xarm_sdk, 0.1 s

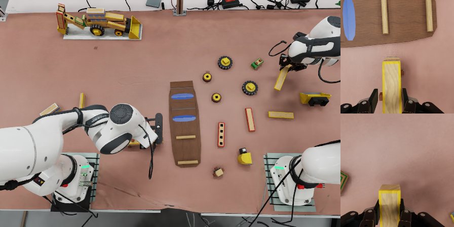R 521 -560 77, 2 4 -100, -44 -90 -4, 32. L 143 154 128, 0 -11 -99, -100 -1 0, 44. Camera -49 27 1057, 31 3 -95, 0 -100 -3
right.set_servo_cartesian([521.2, -560.4, 76.7, -177.6, 0.0, -25.9])
right.set_gripper_position(306)
left.set_servo_cartesian([142.9, 153.6, 128.2, 179.8, -6.6, -89.4])
left.set_gripper_position(417)

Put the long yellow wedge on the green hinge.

right.set_servo_cartesian([530.0, -556.9, 79.6, -179.2, 0.0, -11.4])
right.set_gripper_position(0)
left.set_servo_cartesian([142.7, 153.8, 128.2, 179.7, -6.6, -89.3])
left.set_gripper_position(419)
